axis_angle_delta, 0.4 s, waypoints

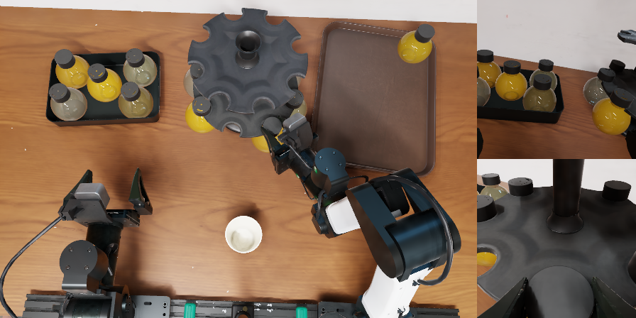R 390 -50 111, 80 57 -17, 58 -81 0, 40. L 243 252 193, 100 1 -8, 2 -99 16, 93. Camera 37 26 905, 33 0 -94, 3 -100 2

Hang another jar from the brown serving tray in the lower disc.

right position: 0.2 0.1 0.0; rotation: 0.36 -0.46 0.81 0.7; gripper: 3.4
left position: 0.0 0.0 0.0; rotation: 0.84 -0.53 0.04 0.1
